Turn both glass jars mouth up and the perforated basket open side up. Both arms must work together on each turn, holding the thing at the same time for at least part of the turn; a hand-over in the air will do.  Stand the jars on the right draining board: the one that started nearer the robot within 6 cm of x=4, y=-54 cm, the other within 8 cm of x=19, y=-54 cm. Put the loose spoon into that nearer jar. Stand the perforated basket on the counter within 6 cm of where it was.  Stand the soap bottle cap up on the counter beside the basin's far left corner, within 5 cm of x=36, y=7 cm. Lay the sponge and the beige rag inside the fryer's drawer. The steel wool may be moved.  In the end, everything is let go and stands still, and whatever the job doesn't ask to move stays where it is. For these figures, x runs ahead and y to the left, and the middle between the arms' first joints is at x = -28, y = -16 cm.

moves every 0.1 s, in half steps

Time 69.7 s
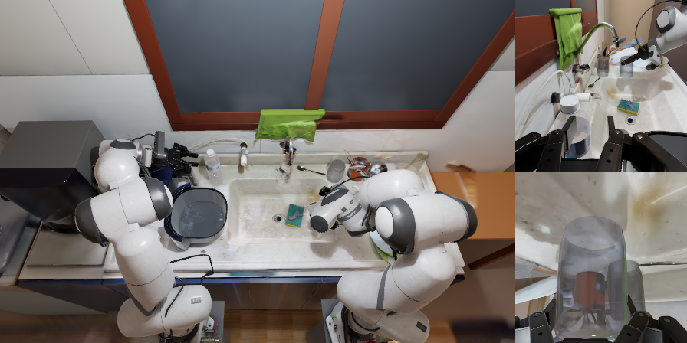C558 R596799412542559569415499553075e598658317 L440757428592538513513502401042e423667328

R485430449498506498490 L543440429497500490500
R484420445492506503490 L559452434497500490500
R484410443486506503490 L572458441497500492500
R486400445480506507490 L580464449497498492500
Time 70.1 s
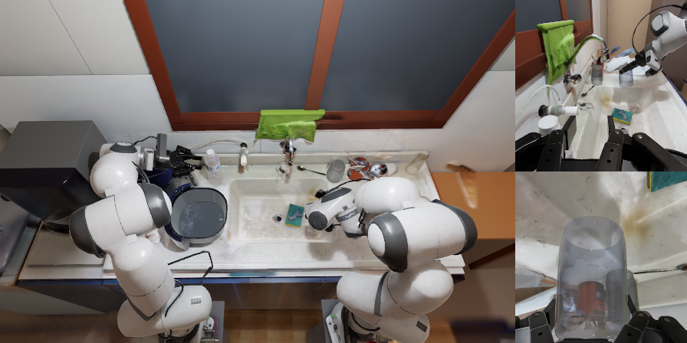C558 R588795403538570560417497556075e590654306 L448750419593534512512501401042e426661319

R488394445475506508490 L581470459499496492500
R493394449473508512490 L580470465499494492500
R497400452471508516490 L578472469499494492500
R495410454471508520490e482496354 L576470469498494494500
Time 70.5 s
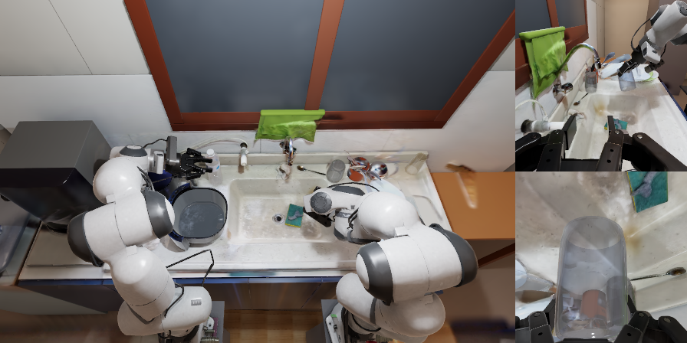C558 R583785398532582547420497560075e582651290 L459747414594532511511500401042e429658313

R489418451466508528490e514498373 L576470471498492494500
R483428455466510536490e537498396 L574468471498492494500
R483436455463510540490e547498419 L574468469501492492500
R481448457461512544490e550498443 L574468469501492492500
